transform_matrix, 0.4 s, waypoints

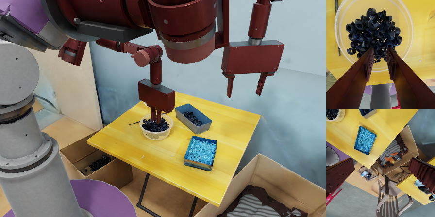R 380 -402 300, 0 0 -100, 66 -75 0, 92. L 349 -74 84, 0 1 -100, -15 -99 -1, 20. Camera -318 -553 654, 70 47 -53, 55 -83 0
right matrix: 0.748 0.664 0.001 0.380 0.664 -0.748 0.002 -0.402 0.002 -0.001 -1.000 0.300; gripper: 0.092
left matrix: 0.989 -0.145 -0.001 0.349 -0.145 -0.989 0.010 -0.074 -0.003 -0.010 -1.000 0.084; gripper: 0.020

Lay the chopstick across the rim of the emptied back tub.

right matrix: 0.748 0.664 0.001 0.381 0.664 -0.748 0.002 -0.402 0.002 -0.001 -1.000 0.300
left matrix: 0.891 -0.453 0.002 0.447 -0.453 -0.891 0.012 0.037 -0.004 -0.011 -1.000 0.086
